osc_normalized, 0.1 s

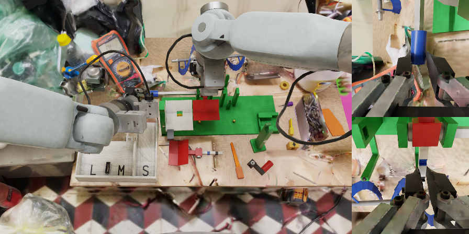R 598 -28 83, 26 0 -97, -3 100 -1, 8. L 551 135 79, 68 -30 -67, -70 -2 -71, 18. Camera 103 46 844, 44 1 -90, 1 -100 -1

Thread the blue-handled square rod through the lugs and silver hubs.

[0.000, 0.000, 0.000, 0.000, 0.000, 0.000, 1.00, 0.001, -0.021, 0.001, 0.000, 0.000, 0.000, 0.76]
